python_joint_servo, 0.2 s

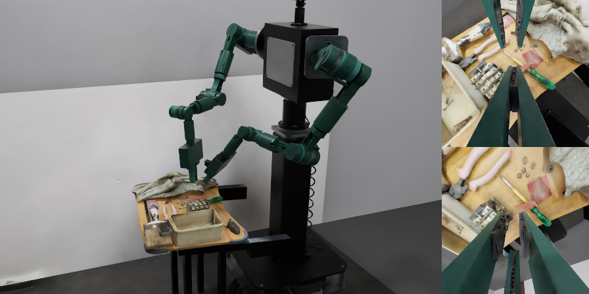R joints -60 102 77 -58 2 89 73, 390 -74 152, -4 6 -100, -64 -77 -2, 17. L joints 61 101 -24 -66 -1 60 -41, 344 -35 153, 40 -40 -82, -71 -71 1, 0. Camera 900 1677 966, -32 -88 -34, -94 34 0
right.servo_j([-1.051, 1.773, 1.341, -1.013, 0.035, 1.560, 1.268])
right.gripper.move(0.017)
left.servo_j([1.061, 1.766, -0.415, -1.151, -0.014, 1.042, -0.716])
left.gripper.move(0.000)

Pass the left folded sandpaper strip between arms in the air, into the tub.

right.servo_j([-1.082, 1.716, 1.251, -1.085, 0.103, 1.544, 1.018])
right.gripper.move(0.022)
left.servo_j([1.129, 1.698, -0.425, -1.384, 0.020, 1.185, -0.704])
left.gripper.move(0.032)
